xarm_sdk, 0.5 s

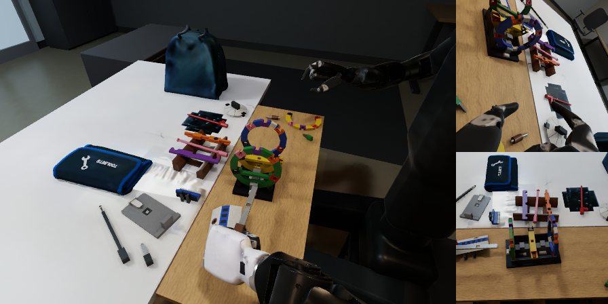R 361 -260 180, 58 67 -45, 71 -16 68, 39, tips 9 88 177, 9 147 190, -6 89 119, -24 94 123, -44 99 121. L 414 294 82, 3 -72 -70, 100 4 0, 17, tips -13 104 175, -12 146 178, 3 103 116, 23 104 115, 41 111 118. Camera 312 608 570, 28 -72 -63, -93 -36 0
right.set_servo_cartesian([361.3, -260.1, 180.1, 123.6, -35.2, 118.2])
right.set_gripper_position(407)
right.move_thumb(8.8, 87.5, 177.1)
right.move_index(8.9, 146.5, 190.1)
right.move_middle(-5.8, 89.2, 118.7)
right.move_ring(-24.1, 94.1, 123.4)
right.move_little(-43.8, 98.6, 121.4)
left.set_servo_cartesian([414.0, 293.7, 82.1, -180.0, 45.8, 92.1])
left.set_gripper_position(163)
left.move_thumb(-13.3, 103.8, 175.1)
left.move_index(-12.2, 145.8, 177.8)
left.move_middle(3.4, 103.4, 116.2)
left.move_ring(22.6, 103.8, 115.3)
left.move_little(40.6, 111.5, 117.8)

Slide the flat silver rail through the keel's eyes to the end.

right.set_servo_cartesian([361.3, -260.1, 179.9, 123.6, -35.2, 118.3])
right.set_gripper_position(459)
right.move_thumb(8.8, 88.3, 176.9)
right.move_index(8.9, 146.1, 190.1)
right.move_ring(-24.1, 94.1, 123.3)
left.set_servo_cartesian([411.1, 286.5, 63.9, -179.9, 45.8, 95.7])
left.set_gripper_position(0)
left.move_thumb(-13.3, 103.7, 175.1)
